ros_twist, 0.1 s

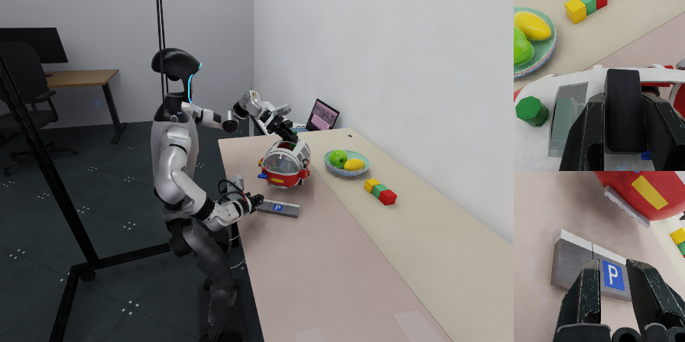R 230 -197 66, 70 64 -32, 65 -41 64, 18. L 386 -37 197, 67 -50 -56, -58 -81 2, 23. Camera 69 -845 587, 20 83 -53, 97 -23 0

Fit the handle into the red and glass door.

right_twist: {linear: {x: -0.019, y: -0.061, z: -0.035}, angular: {x: 0.06, y: 0.21, z: -0.09}}
right_gripper: {position: 0.019}
left_twist: {linear: {x: -0.014, y: -0.049, z: -0.029}, angular: {x: -0.08, y: -0.06, z: 0.13}}
left_gripper: {position: 0.000}
